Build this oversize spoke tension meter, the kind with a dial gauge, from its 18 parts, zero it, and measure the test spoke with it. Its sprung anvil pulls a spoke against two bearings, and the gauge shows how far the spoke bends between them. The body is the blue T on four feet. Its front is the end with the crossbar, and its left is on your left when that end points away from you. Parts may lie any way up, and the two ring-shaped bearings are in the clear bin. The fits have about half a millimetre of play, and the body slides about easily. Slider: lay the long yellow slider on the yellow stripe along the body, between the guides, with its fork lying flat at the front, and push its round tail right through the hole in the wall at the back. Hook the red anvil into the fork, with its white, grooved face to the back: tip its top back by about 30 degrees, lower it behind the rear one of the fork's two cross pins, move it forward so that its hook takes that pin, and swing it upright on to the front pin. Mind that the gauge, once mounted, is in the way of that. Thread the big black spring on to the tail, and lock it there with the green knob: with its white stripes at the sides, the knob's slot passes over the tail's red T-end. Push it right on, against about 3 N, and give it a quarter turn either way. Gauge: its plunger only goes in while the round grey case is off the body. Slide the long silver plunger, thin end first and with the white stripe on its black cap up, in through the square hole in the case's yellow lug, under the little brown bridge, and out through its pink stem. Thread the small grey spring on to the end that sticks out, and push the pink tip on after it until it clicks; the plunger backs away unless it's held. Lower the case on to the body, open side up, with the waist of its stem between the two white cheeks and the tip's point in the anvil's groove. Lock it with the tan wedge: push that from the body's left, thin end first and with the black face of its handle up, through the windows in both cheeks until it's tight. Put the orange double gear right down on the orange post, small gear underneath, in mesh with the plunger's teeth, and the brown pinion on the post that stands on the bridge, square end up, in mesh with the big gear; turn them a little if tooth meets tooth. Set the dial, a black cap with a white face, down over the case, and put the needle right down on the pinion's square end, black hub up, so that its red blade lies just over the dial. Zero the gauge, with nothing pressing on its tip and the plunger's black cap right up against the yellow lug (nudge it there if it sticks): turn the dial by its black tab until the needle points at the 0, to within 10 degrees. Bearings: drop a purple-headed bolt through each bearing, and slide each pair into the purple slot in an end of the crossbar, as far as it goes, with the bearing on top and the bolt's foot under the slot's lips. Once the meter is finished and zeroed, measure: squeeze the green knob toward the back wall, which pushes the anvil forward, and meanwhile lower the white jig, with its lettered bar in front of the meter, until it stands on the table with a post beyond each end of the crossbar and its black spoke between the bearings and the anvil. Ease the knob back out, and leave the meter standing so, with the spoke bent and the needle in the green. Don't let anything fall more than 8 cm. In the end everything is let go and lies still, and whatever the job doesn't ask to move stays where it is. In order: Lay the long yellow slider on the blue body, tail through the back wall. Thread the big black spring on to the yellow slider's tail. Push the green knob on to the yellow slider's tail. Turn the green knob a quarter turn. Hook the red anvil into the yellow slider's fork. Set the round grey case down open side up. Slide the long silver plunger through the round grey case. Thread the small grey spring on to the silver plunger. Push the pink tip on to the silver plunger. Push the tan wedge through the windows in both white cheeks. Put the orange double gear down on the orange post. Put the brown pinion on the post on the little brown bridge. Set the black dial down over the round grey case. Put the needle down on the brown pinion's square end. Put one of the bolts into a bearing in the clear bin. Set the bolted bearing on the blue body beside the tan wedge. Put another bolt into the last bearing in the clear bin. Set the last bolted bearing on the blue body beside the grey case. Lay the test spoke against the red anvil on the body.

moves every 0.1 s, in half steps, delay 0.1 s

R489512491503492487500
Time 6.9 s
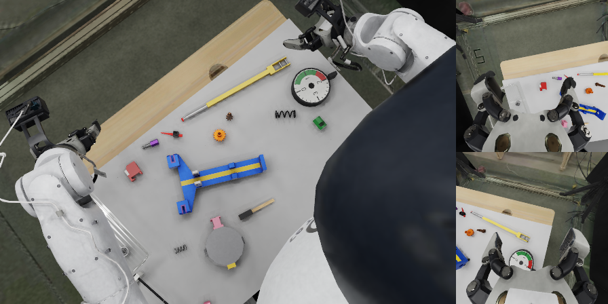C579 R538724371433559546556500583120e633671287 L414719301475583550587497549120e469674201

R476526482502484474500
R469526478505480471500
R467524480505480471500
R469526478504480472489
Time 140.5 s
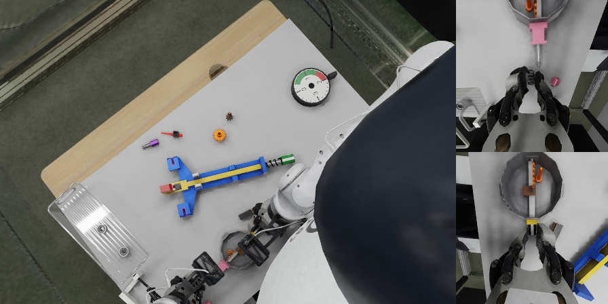C579 R518766252466589469428497569015e592668315 L482764219527593526569500427013e438640167

L513502487500494497490
L511502489501494498490
L510502487500494500490
L508500493
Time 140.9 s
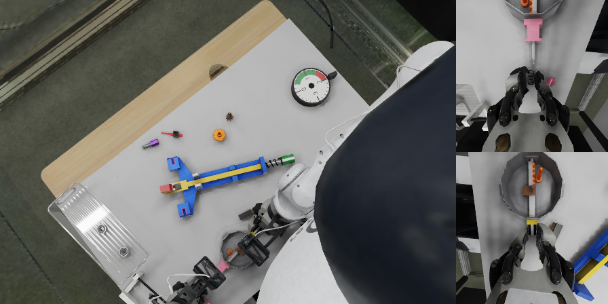C579 R518766252466589469428497569015e592668315 L483765217526592528572500431013e439641165

L507500498
L504500501
hold
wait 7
L505498504
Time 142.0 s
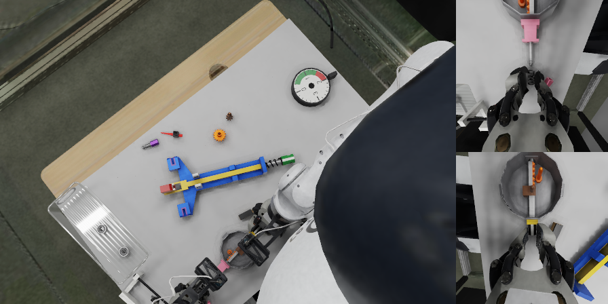C579 R518766252466589469428497569015e592668315 L484765216526593527572500431013e439641165

L509498505501498498490
L508498503
hold
hold
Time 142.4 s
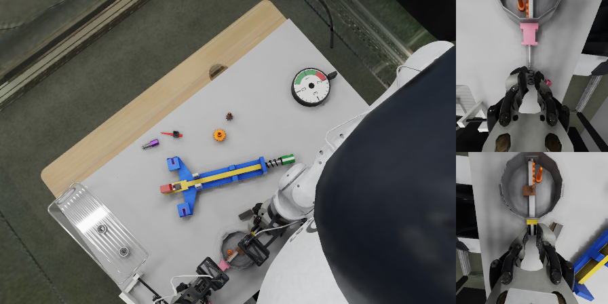C579 R518766252466589469428497569015e592668315 L485765217526592528573500432013e439641165

hold
L507500508
L513500515
L515500517
L515500514
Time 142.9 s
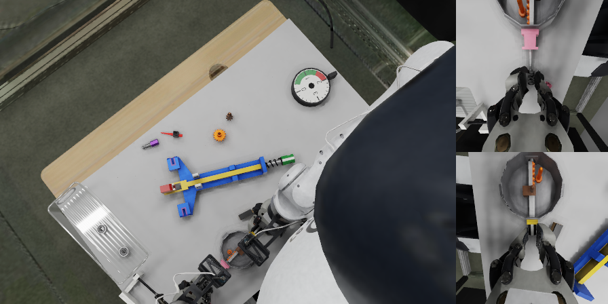C579 R518766252466589469428497569015e592668315 L487765219526592528573500432013e440642166

L511500511
L510500510
L510500510500502500490
L510500510
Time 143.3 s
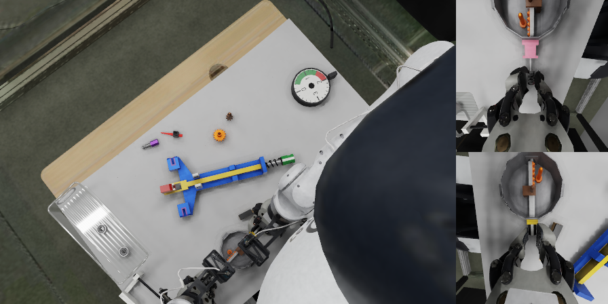C579 R518766252466589469428497569015e592668315 L489765221527592528573500432013e440644167

L507500508
L505498504
hold
hold
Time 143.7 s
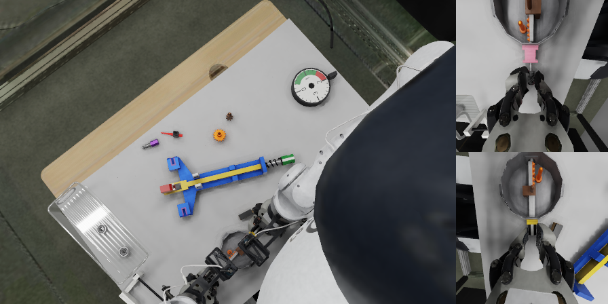C579 R518766252466589469428497569015e592668315 L490765222527592528573500431013e440644168

hold
L500500500500502500514
L500500500500502500514
L500500500500500500511
hold
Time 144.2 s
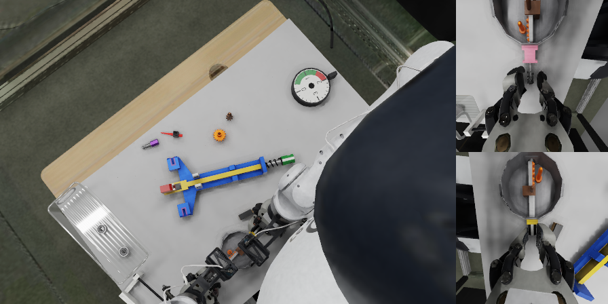C579 R518766252466589469428497569015e592668315 L490765222527592528572500431025e440644168

hold
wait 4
L492478494
L485456486500502500500
L485462471498512503500
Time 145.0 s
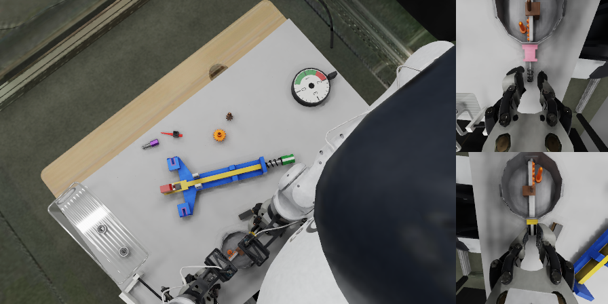C579 R518766252466589469428497569015e592668315 L489761220527592528572500431025e439641166

L486478462496522505500
L492488458498526503506
L491494466498522503506
L493498470498518503500
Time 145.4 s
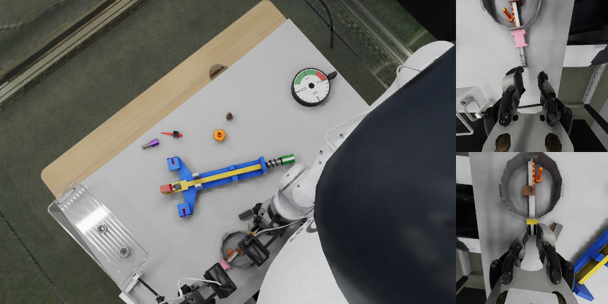C579 R518766252466589469428497569015e592668315 L487758213528593522561500421029e438636163

L495498484499510502500
L498498486499508502500
L498498486499512502500
L498498483497510500500
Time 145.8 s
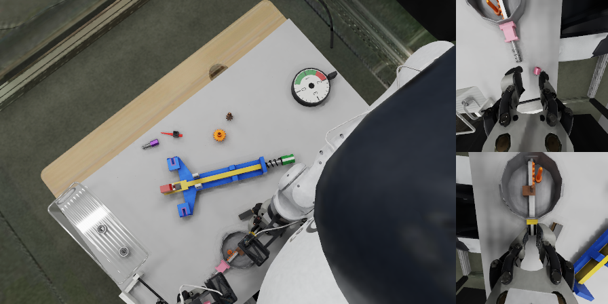C579 R518766252466589469428497569015e592668315 L487758209529594518553500415031e438634162

L495498486499508502500
L497498485499510502500
L498498486499510502500
L497500490500508500500
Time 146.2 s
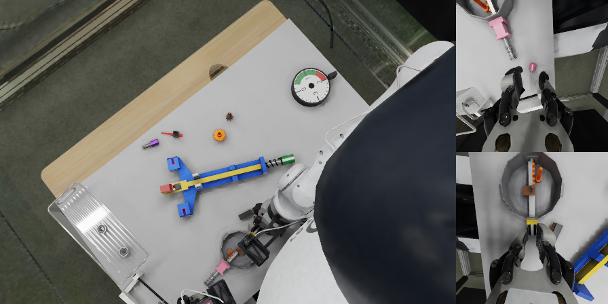C579 R518766252466589469428497569015e592668315 L486757206529594516548500412031e438633161

L499500494
L495500496
L497500498
hold
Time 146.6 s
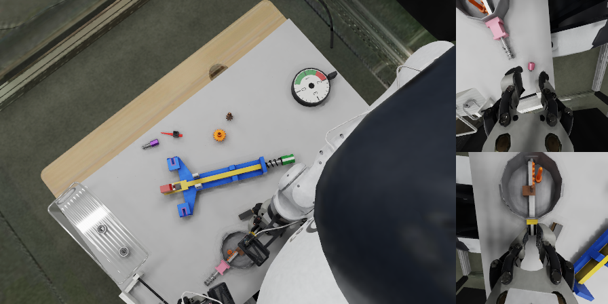C579 R518766252466589469428497569015e592668315 L486757206529594515546500411031e437634162

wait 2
L503516500499510502500
L506528502499516502500
L506530505500514500500
L505520504500510500500
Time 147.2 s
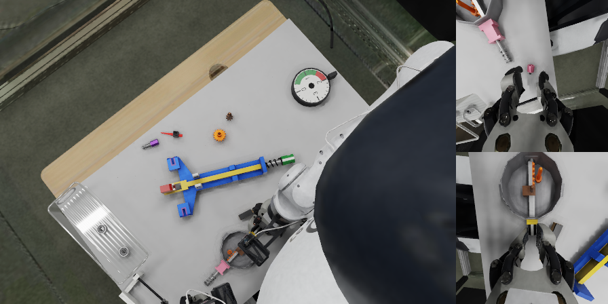C579 R518766252466589469428497569015e592668315 L487761206530594513539500408031e437636164

L504516501
L504514501
L504516498
L506516499
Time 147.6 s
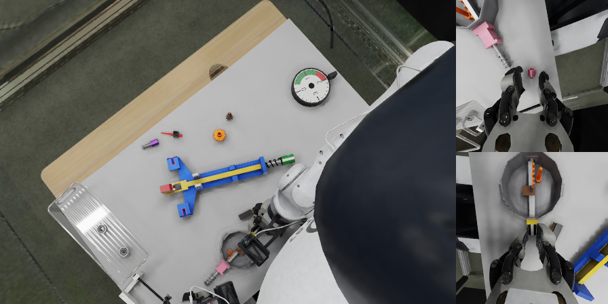C579 R518766252466589469428497569015e592668315 L488764207530595512537500407031e438639166

L507514498
L507514498
L504510498
L502504497
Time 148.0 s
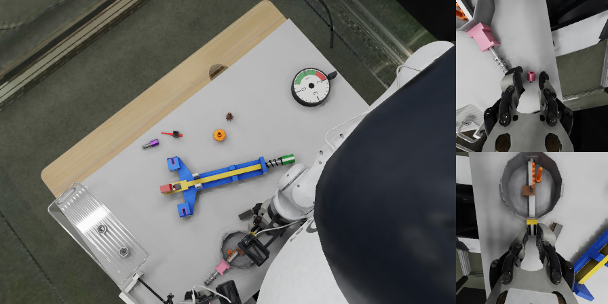C579 R518766252466589469428497569015e592668315 L488767207530595512536500407031e438641168

hold
hold
hold
hold
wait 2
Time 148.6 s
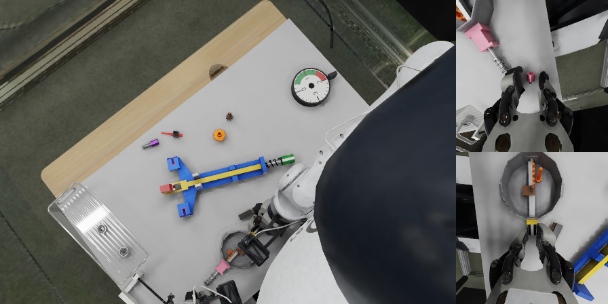C579 R518766252466589469428497569015e592668315 L489767207530595512537500407031e438641168

L500502500500500500469
L500502500500500500469
L499500502500500500482
L499500502500500500485
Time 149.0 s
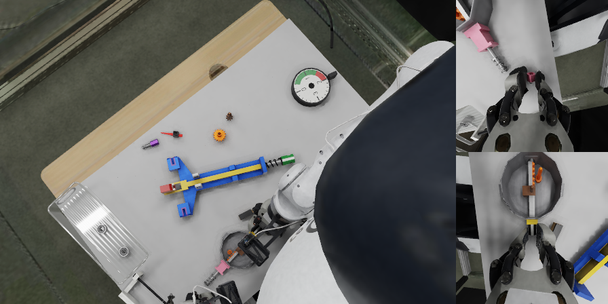C579 R518766252466589469428497569015e592668315 L489767207530595512537500407016e438640167

L499500502500500500485
L499500502500500500485
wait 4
L499476502
L499452502
L500458510502492501490
L498474516502484501490
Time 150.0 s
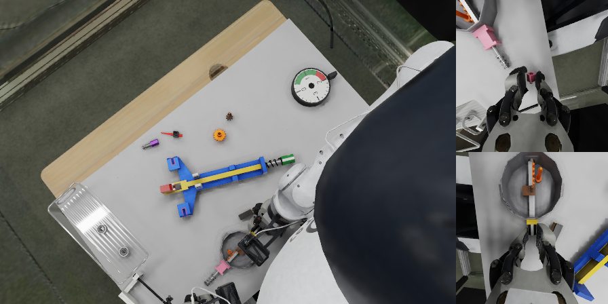C579 R518766252466589469428497569015e592668315 L488762206530595511538499407016e438638166

L493496522501476498490
L490512523501468498490
L490520520502470501490
L493518515500476500490
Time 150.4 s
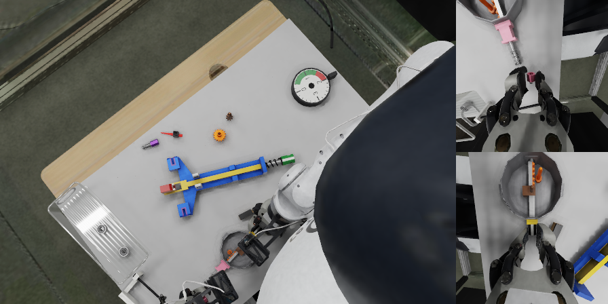C579 R518766252466589469428497569015e592668315 L486761211527594518555500416016e438638165

L496514512500480500490
L497506508500488500490
L499506504500490500490
L497508508500488500490
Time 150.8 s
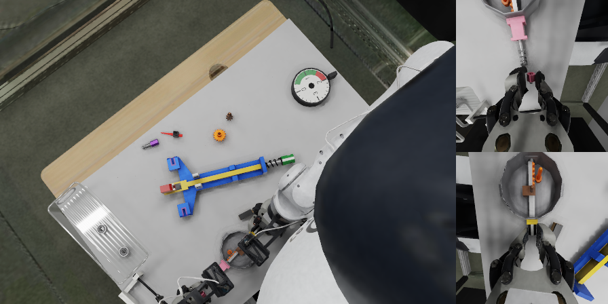C579 R518766252466589469428497569015e592668315 L485764214525594522566500425016e439640165

L498510509500486500490
L497508510500486500490
L497508508500488500490
L498504503500494500490
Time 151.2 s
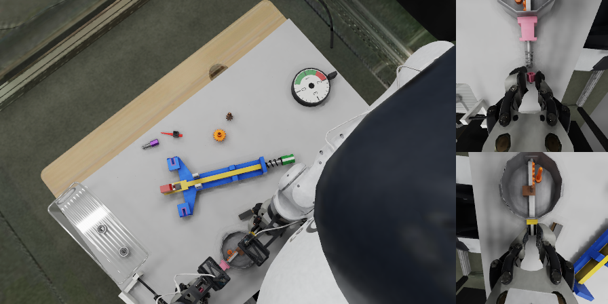C579 R518766252466589469428497569015e592668315 L484765216523594524572500430016e439641165

hold
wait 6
L505500504
L510500507499498502490
L513500510
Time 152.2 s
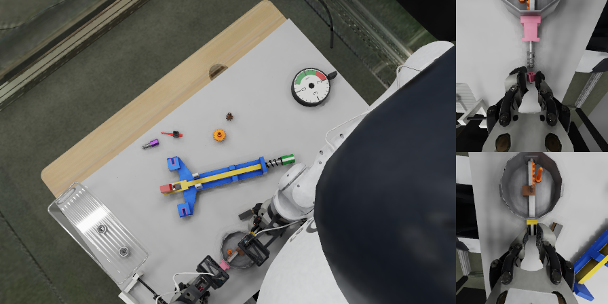C579 R518766252466589469428497569015e592668315 L484766216522595523573500432016e440642166

L515500514
L512500514
L512500514
L513500513
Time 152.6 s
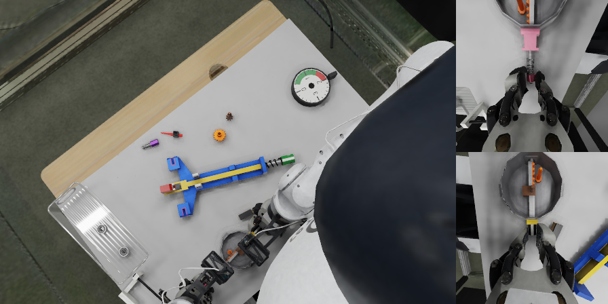C579 R518766252466589469428497569015e592668315 L487766218522595523574500432016e440644167

L511500511
L511498509
L511500509502498501490
L513500513
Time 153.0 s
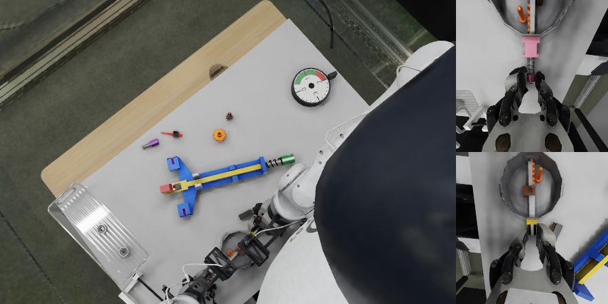C579 R518766252466589469428497569015e592668315 L489766220521595524574501433016e440645168

L511500509
L506498505
L506498505
L506498505
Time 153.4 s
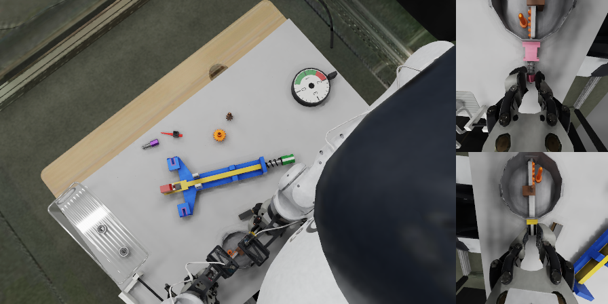C579 R518766252466589469428497569015e592668315 L489766221520595524574501433016e441646169

L506498505
L506498505
L506498505
L506498505
L506498505
L506498505
L506498505
L506498505
L506498505
L506498505
L503500502
L503500500
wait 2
L502500501501500498514
L502500501501500498512
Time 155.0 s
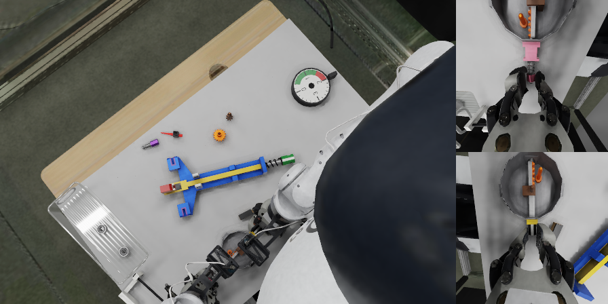C579 R518766252466589469428497569015e592668315 L489766221521595525574501433017e441646169

L501500498500502500509
L498502496
hold
L497502498
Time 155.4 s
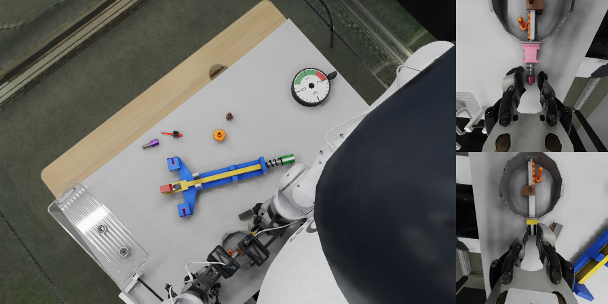C579 R518766252466589469428497569015e592668315 L490766221522594525574501433026e441646169

L497502498
L497502498
L497502498
L497500498
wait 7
R500476500 L494474495
R500452500 L486448489501498498500
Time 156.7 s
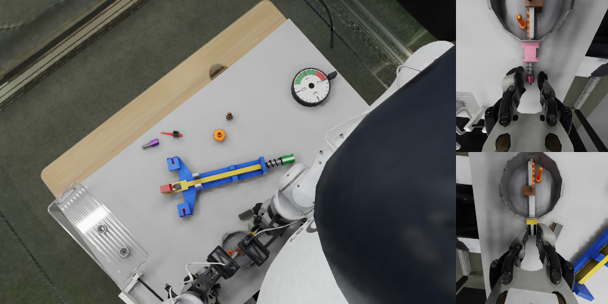C579 R519764252467589469428497569015e592668316 L489764220521595524574501432026e440643167

R494438518500508500490 L473448502512492491500
R490436535500514500490 L464458518521490486500
R492462527500510500490 L470480512513492493500
R490472535502514501490 L470486512512492494500
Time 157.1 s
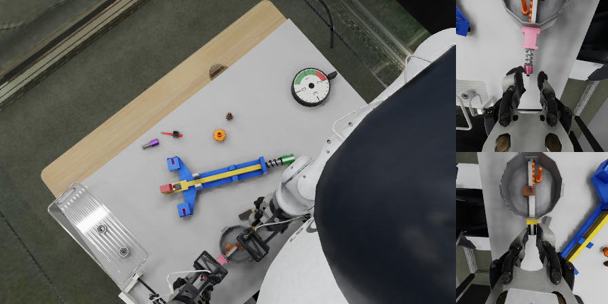C579 R518754255465589471432497573015e595664319 L485756222526591533577502436026e439636162

R491468554502524501490 L468480518520490487500
R486470557500522503490 L466484512516490489500
R487474556500522503490 L464484510516490489500
R487476563500526503490 L465478516521488486500
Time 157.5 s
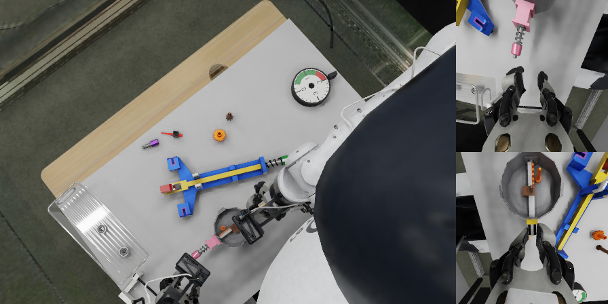C579 R516749265461589477443496582015e600661321 L479752225530583546581503441026e438632159

R490482553499520502490e530492500 L466486509515490491500
R490484553499522502490e530496498 L467486510516492489500
R492486560499526502490 L464478518521490486500
R493490548500520503490 L466486509515490491500
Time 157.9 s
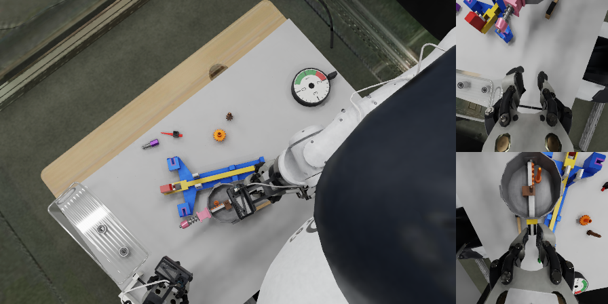C579 R514745278456588485461496592015e606660322 L472746230535571562585503448026e439630157

R492500544499518504490 L471488508512492491500
R494506541498518503490 L474486511514492488500
R496508548499518502490 L471488511513492493500
R496506535499514502490 L480492507509494495500
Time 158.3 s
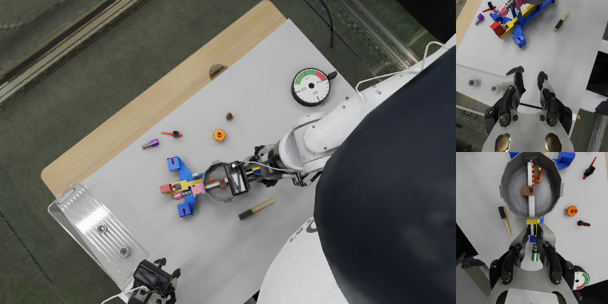C579 R512745287452587490472496596015e608659322 L466743232536562570588502453026e439631157

R498504519499508502490 L484490508509494492500
R502502504 L484490508509494492500
L485494506508496496500
L486496505508496496500
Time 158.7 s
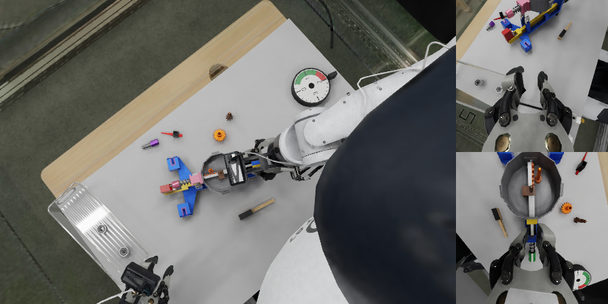C579 R512746289451587491476496597015e609658322 L463741234536556575590501456026e439631157

L489494504506496495500
L488496503505496496500
L488494506506496495500
L492496504504496495500
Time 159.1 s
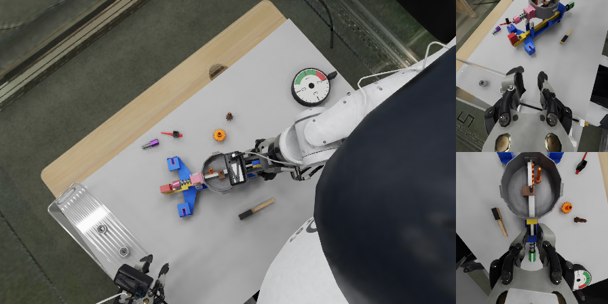C579 R512746289451587491476496597015e609658322 L461739235536550579591500459026e439632158

L496500502
hold
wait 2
R500504500498500496490
R503508500495502494490
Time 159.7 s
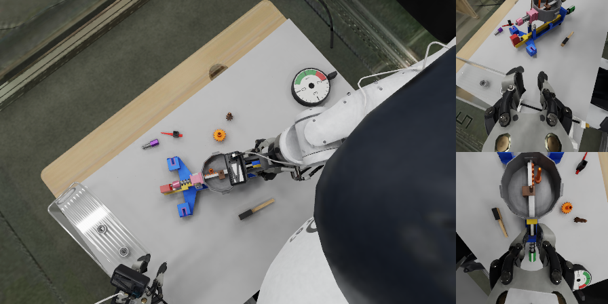C579 R512746289452587490476498597015e609658322 L461739235535550579591499459026e439633158

R499504504
R496500505
hold
hold
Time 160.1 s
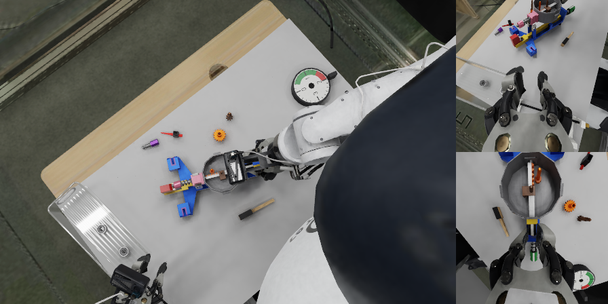C579 R512747289453588489477500597015e609659322 L460739235535550579591499460026e439633158

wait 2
R499506502
R499512502
R500514500
R502516497
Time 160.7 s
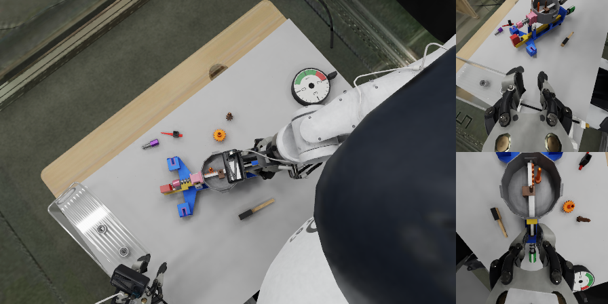C579 R512748289453588490477499597015e608659322 L460739235535550579591499460026e439633158

R502516497
R504516498
R501510498
R501504498
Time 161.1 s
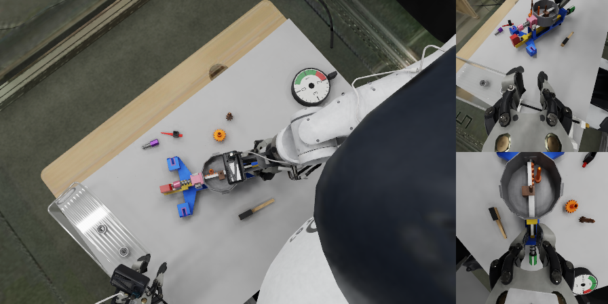C579 R512751289453588489477499597015e608660321 L460739235535550579591499460026e439633158

hold
hold
R501510498502500497490
R501516498504500495490
R501516498502500494490
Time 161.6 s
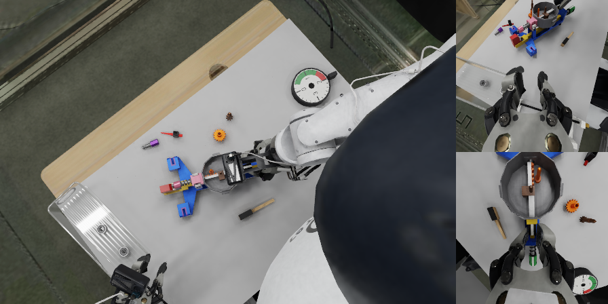C579 R512751289454588490477499597015e607660321 L460739235535550579591499460026e439633158

R500514500
R500514500502500497490
R500512500
R501512498
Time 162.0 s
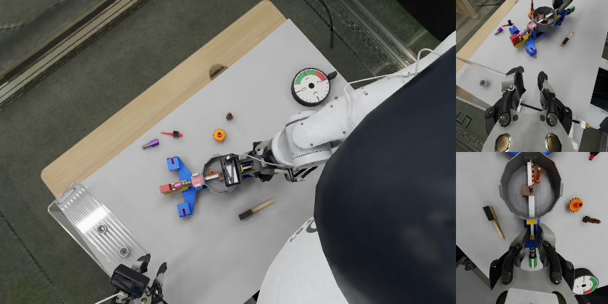C579 R512754289457590492477498597015e605662320 L460739235535550579591499460026e439633158

R501512498
R500508500
R500504500
R501504498
